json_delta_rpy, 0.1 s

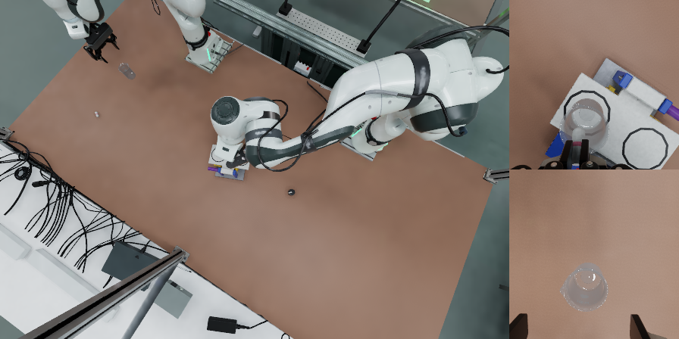R 319 -812 150, 0 0 -100, 100 -1 0, 89. L 432 30 224, -2 1 -100, 80 -60 -2, 11. Camera 594 201 971, -16 -10 -98, -51 86 -1

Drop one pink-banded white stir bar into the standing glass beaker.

{"left": {"rotation": {"roll": 0.0, "pitch": 0.0, "yaw": 0.2}, "grip": 0.00}}
